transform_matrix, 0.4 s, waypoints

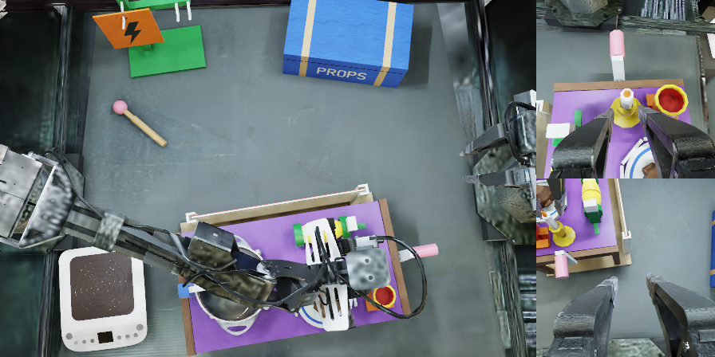R -5 -268 272, -2 70 -71, 100 3 1, 28. L -138 -133 187, 11 -75 -66, -99 -15 1, 24. Camera -163 12 949, 21 1 -98, -2 -100 -1
right matrix: -0.030 0.999 -0.016 -0.005 0.711 0.033 0.702 -0.268 0.702 0.010 -0.712 0.272; gripper: 0.028
left matrix: 0.101 -0.989 0.107 -0.138 -0.650 -0.147 -0.746 -0.133 0.753 0.006 -0.658 0.187; gripper: 0.024

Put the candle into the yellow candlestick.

right matrix: -0.031 0.999 -0.015 -0.005 0.710 0.033 0.703 -0.268 0.703 0.011 -0.711 0.272
left matrix: 0.108 -0.989 0.100 -0.144 -0.637 -0.146 -0.757 -0.113 0.763 0.018 -0.646 0.210
